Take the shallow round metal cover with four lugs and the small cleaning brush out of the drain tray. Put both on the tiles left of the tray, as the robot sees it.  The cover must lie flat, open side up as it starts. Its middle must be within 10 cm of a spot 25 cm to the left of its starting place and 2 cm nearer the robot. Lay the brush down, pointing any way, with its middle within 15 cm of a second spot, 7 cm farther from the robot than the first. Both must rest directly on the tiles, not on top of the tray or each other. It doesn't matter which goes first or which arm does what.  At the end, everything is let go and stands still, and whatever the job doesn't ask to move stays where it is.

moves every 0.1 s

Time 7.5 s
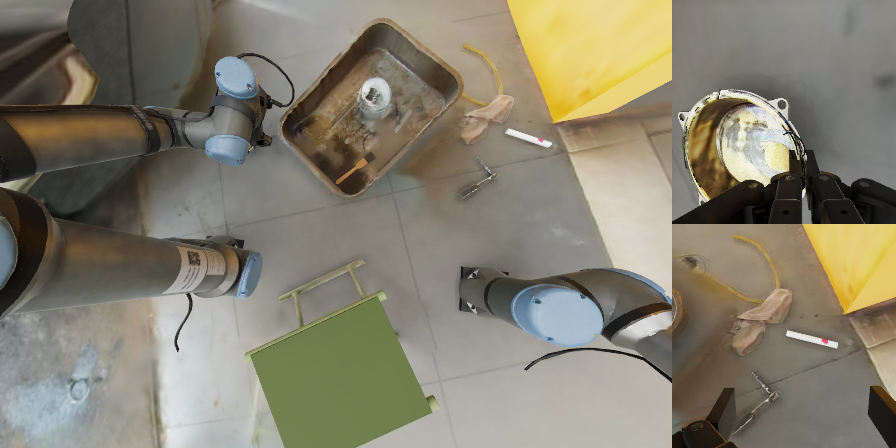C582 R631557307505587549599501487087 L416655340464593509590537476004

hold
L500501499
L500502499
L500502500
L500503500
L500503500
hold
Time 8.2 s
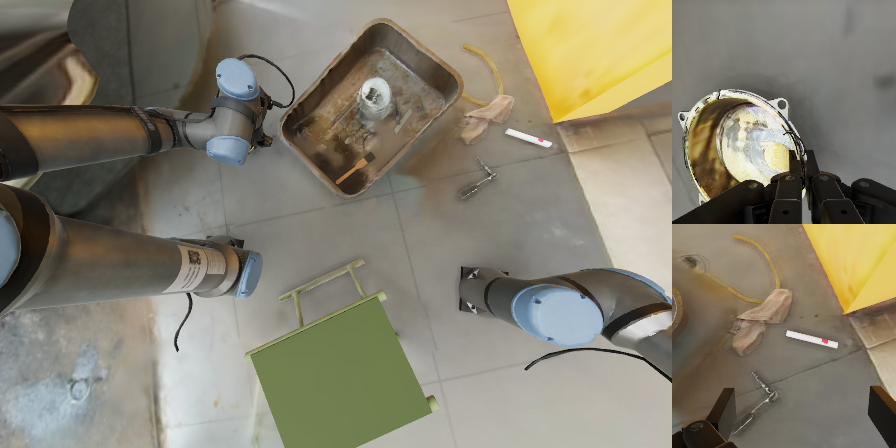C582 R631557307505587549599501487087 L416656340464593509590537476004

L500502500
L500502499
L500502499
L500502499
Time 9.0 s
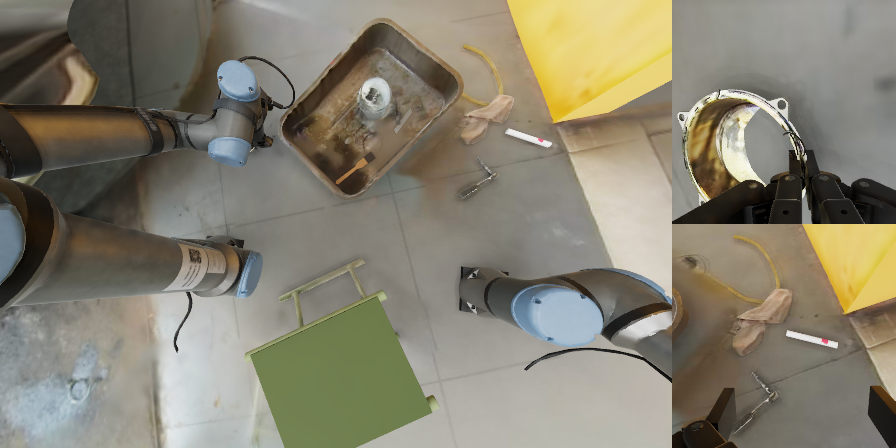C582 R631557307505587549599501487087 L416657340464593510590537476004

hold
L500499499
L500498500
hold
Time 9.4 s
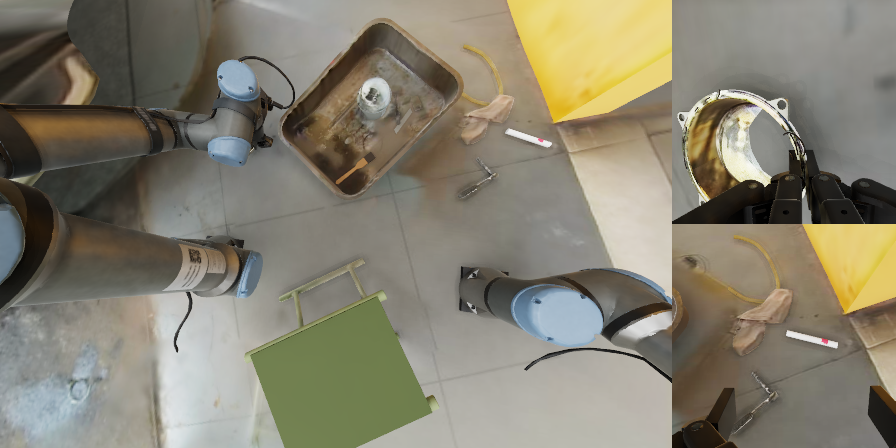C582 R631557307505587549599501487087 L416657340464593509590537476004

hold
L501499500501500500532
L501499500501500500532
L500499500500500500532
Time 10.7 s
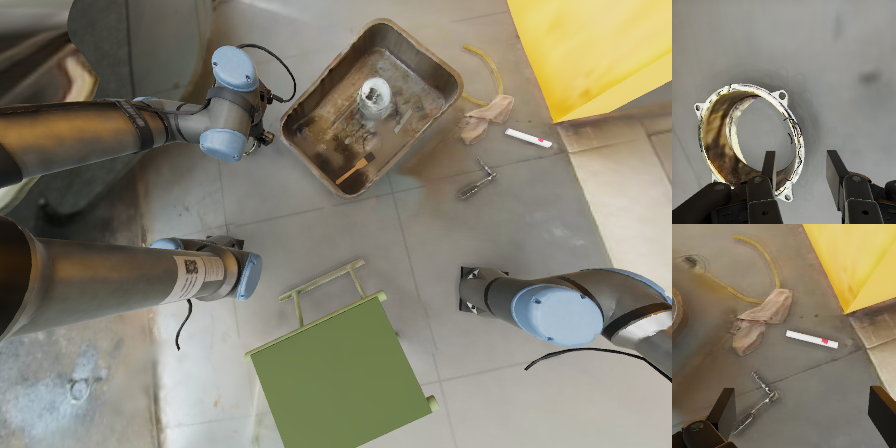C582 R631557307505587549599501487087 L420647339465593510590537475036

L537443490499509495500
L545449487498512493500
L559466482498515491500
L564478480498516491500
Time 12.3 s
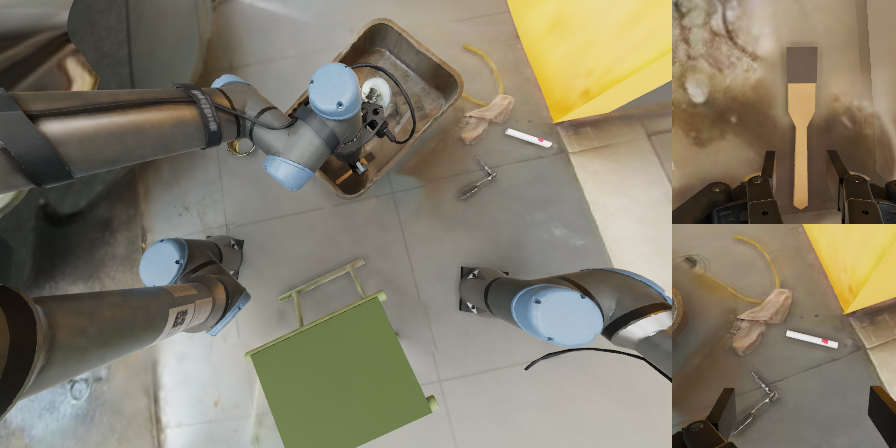C582 R631557307505587549599501487087 L502643314510599509559501419036

L505531502
L503523502
L502510501
L500505500
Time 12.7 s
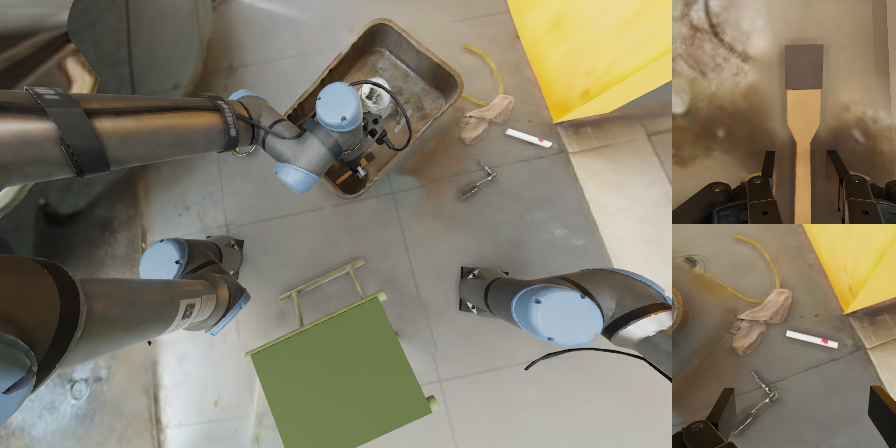C582 R631557307505587549599501487087 L503650314510599509559501419036

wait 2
L501501499
L501502499
L501502499
L501503499
L501503499
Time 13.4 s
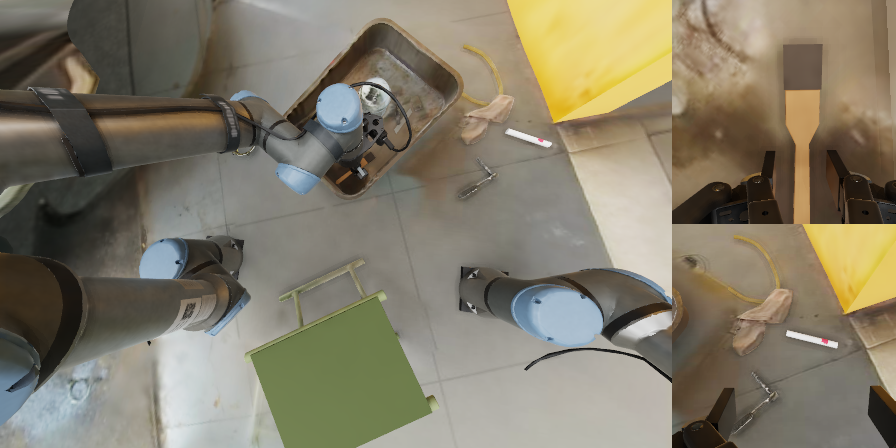C582 R631557307505587549599501487087 L504651314510599509559501419036

L501503499
L501502499
L501502499
L501503500
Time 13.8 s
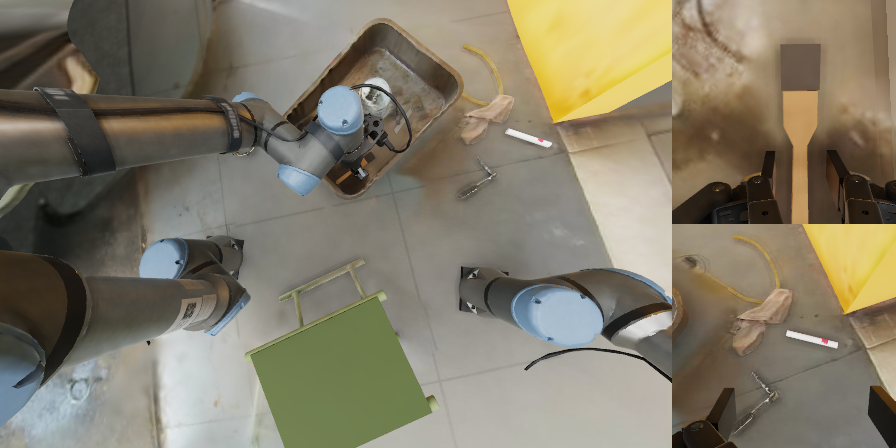C582 R631557307505587549599501487087 L504652314511599509559501419036

L500503500
L500503500
L500503500
L500502500
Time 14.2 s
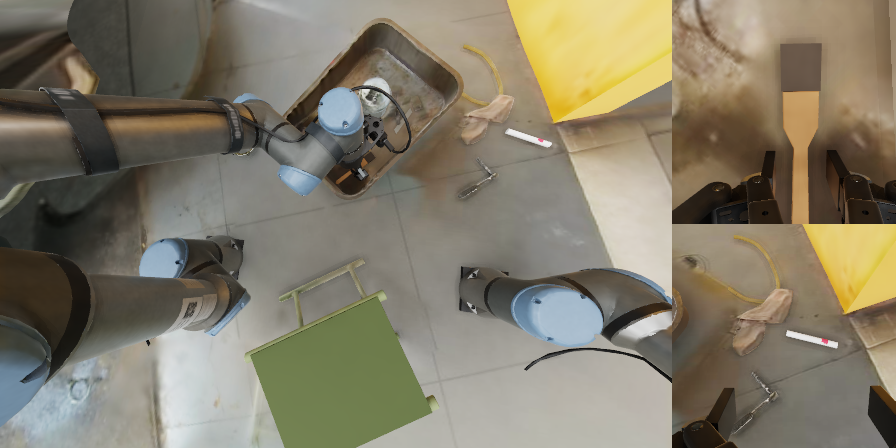C582 R631557307505587549599501487087 L504652314511599509559501419036

hold
hold
hold
L500500500501500500463
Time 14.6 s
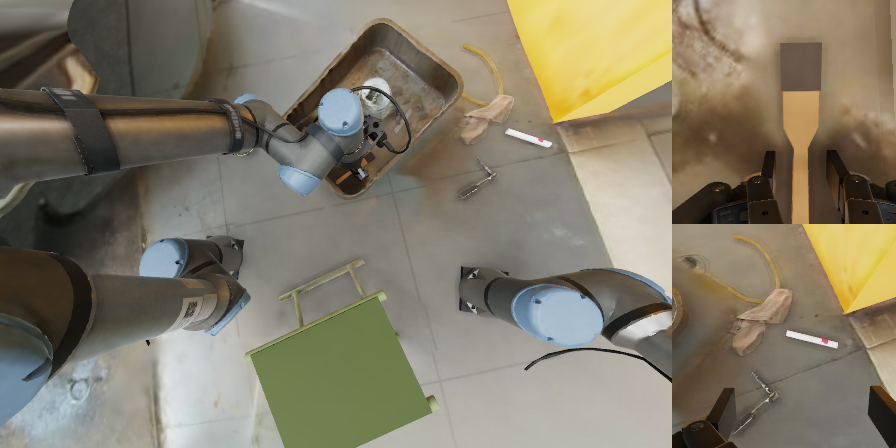C582 R631557307505587549599501487087 L504653314510599509559501419036

L500500500501500500463
L500499500501500500463
L501499500500500500479
L501499500500500500479
L501499500500500500479
hold
L500486500
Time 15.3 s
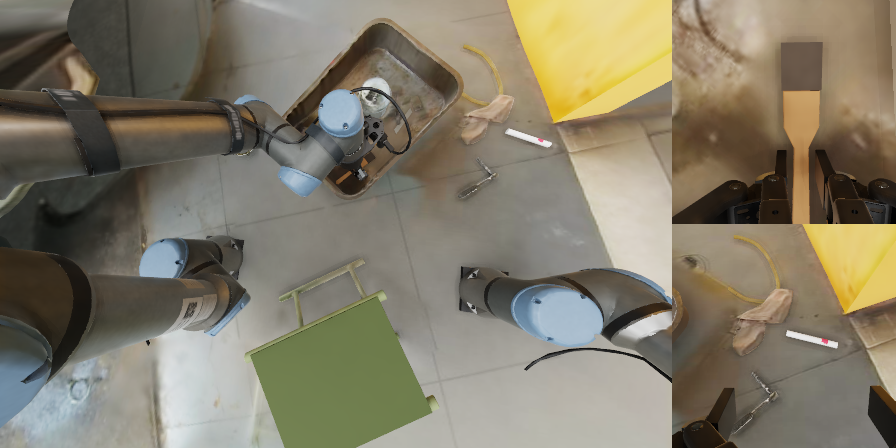C582 R631557307505587549599501487087 L504652314510599509559502419021

L500473500
L494451505500501501490
L489440510
L471442524499503501490
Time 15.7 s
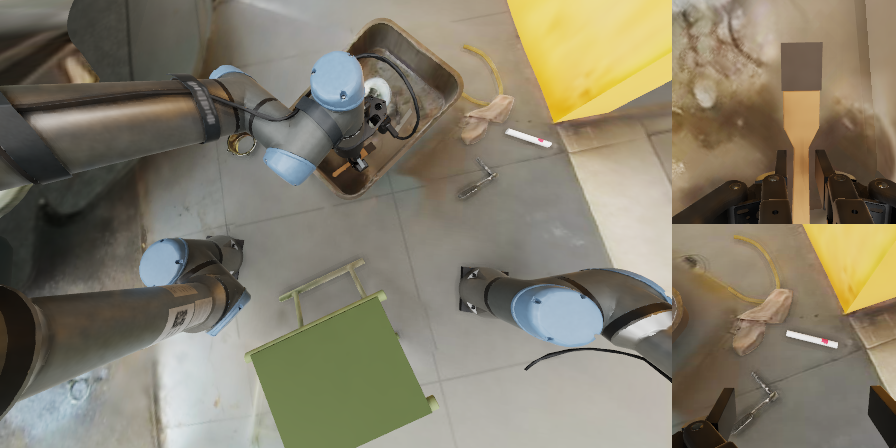C582 R631557307505587549599501487087 L501636316509599509558502418021

L458455534499504501490
L445475545499505502490
L443486547499505502490
L440496549498506502490
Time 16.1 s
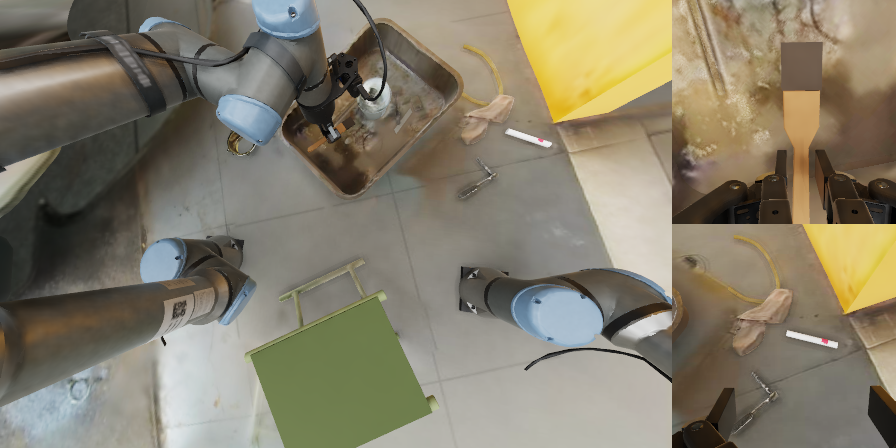C582 R631557307505587549599501487087 L483627331507599507553502415021

L439497548498506502490
L440497548499507502490
L440497548499506503490
L440498548498507503490
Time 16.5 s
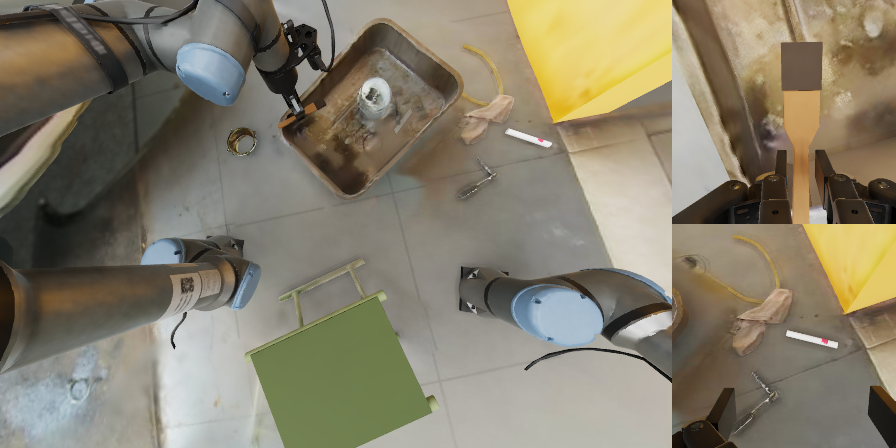C582 R631557307505587549599501487087 L462626348505600504545502411021

L439499549498506503490
L439499548498507502490
L439499548499506502490
L442511545498506502490
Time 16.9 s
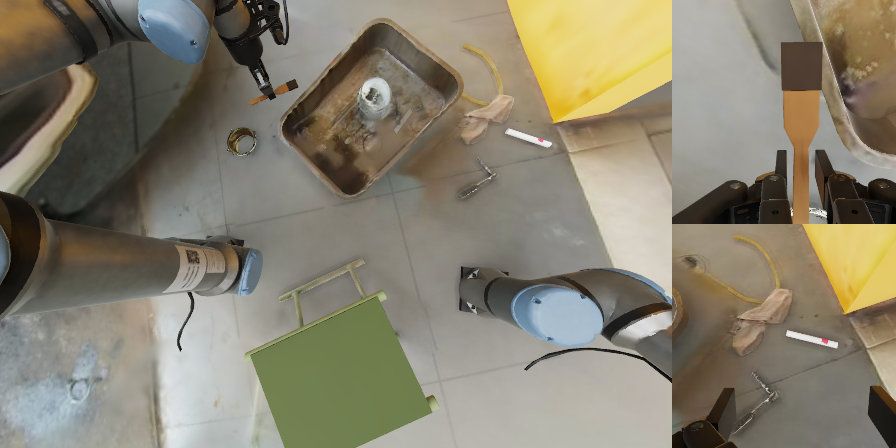C582 R631557307505587549599501487087 L440625365502600502538501407021

L445523543499505503490
L464548528498504502490
L480563516499504502490
L495567503
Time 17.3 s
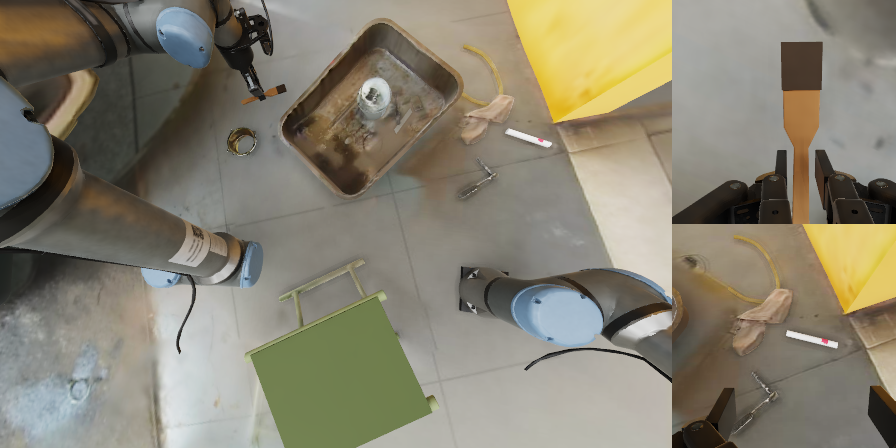C582 R631557307505587549599501487087 L429642374500600500532500405021

L496559502
L498541500
L498531500
L499517500
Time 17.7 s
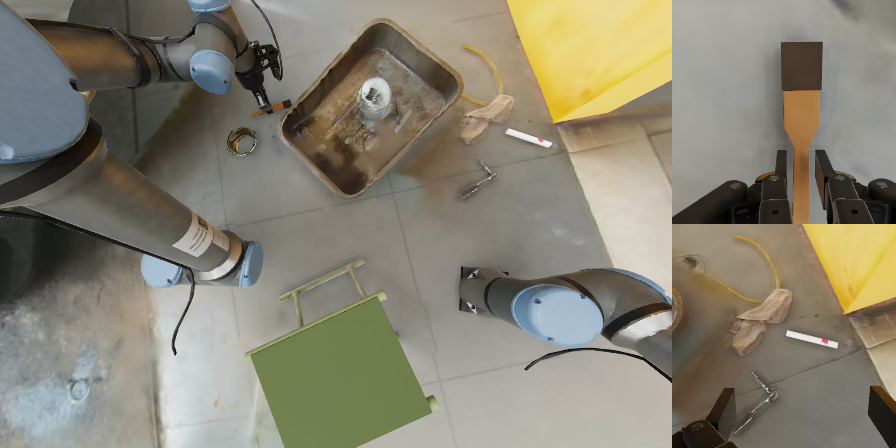C582 R631557307505587549599501487087 L428656374500600500532500405021

L499512500
L499505500
L499503499
L499502499
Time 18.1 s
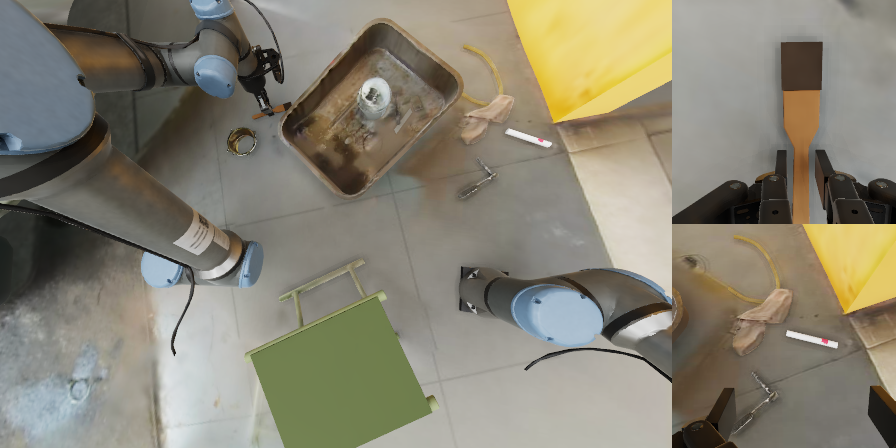C582 R631557307505587549599501487087 L428658374500600500532500405021

L499501500
L499501500
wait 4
L499500500500500500516
L499500500500500500516
L499500500500500500516
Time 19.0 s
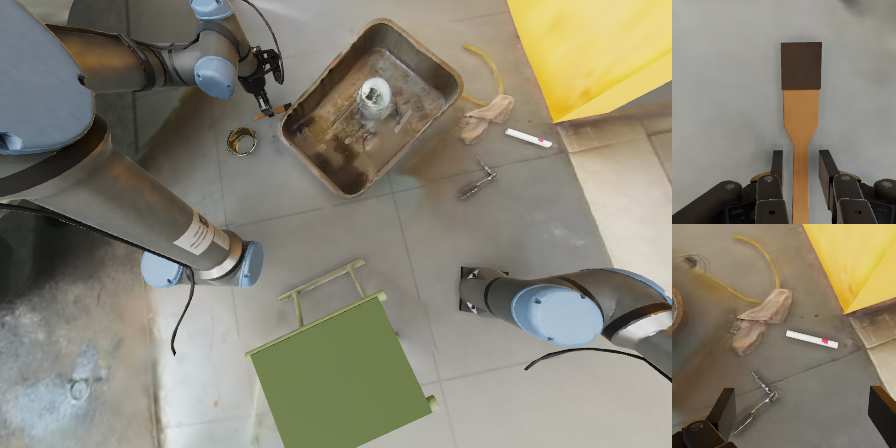C582 R631557307505587549599501487087 L428659374500600500532500405032

L499500500500500500510
L499490500
L500480500
L500463501
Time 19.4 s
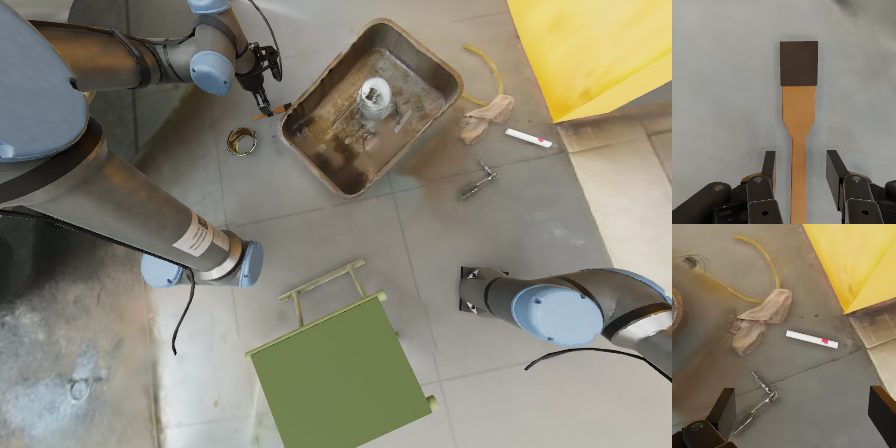C582 R631557307505587549599501487087 L428655374500600500532500405036

L500454501
L500451501
L500455501
L500465501
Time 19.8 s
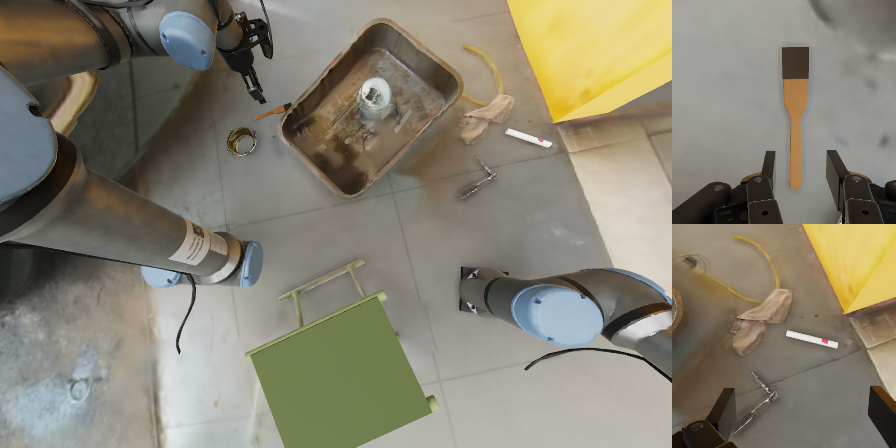C582 R631557307505587549599501487087 L428639374500600500532500405036

L500471501
L500484500
L500492501
hold
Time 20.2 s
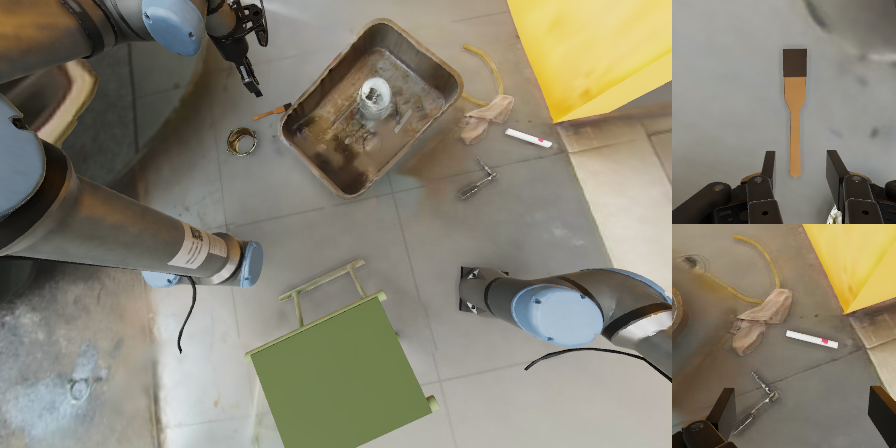C582 R631557307505587549599501487087 L428634374500600500532500405036

hold
hold
hold
hold
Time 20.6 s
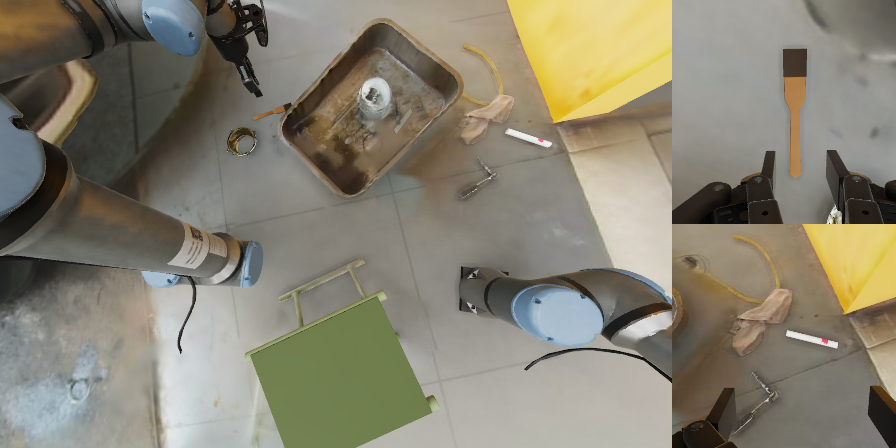C582 R631557307505587549599501487087 L428634374500600500532500405036

hold
hold
hold
hold
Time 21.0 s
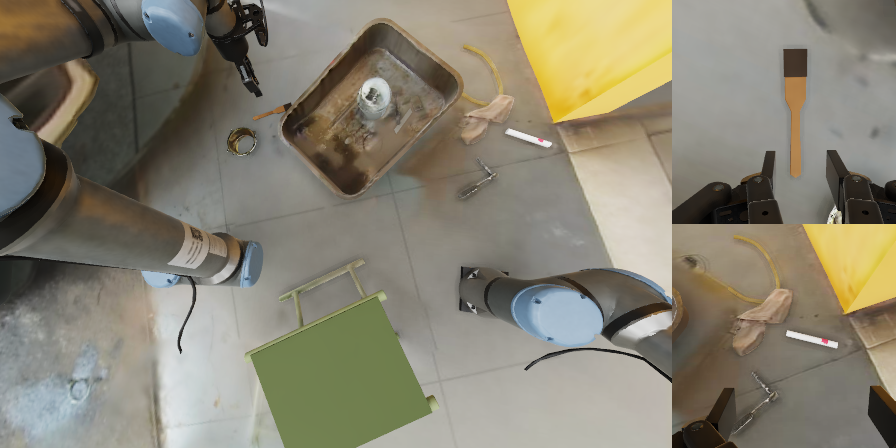C582 R631557307505587549599501487087 L428634374500600500532500405036

hold
hold
hold
hold
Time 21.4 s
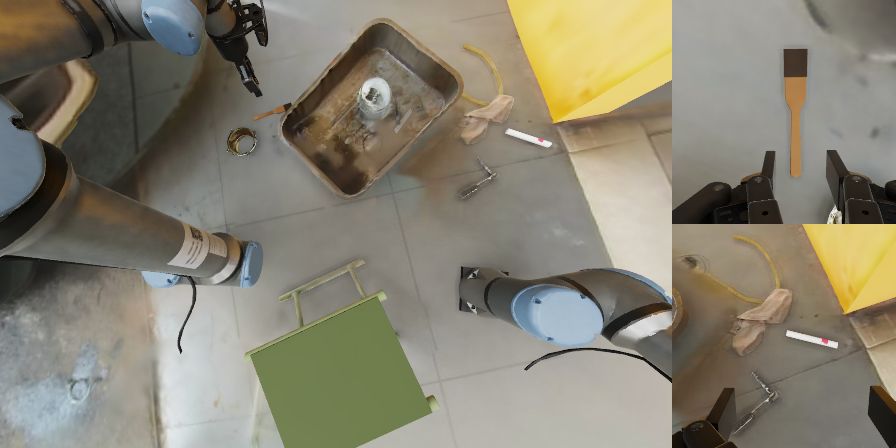C582 R631557307505587549599501487087 L428634374500600500532500405036

done
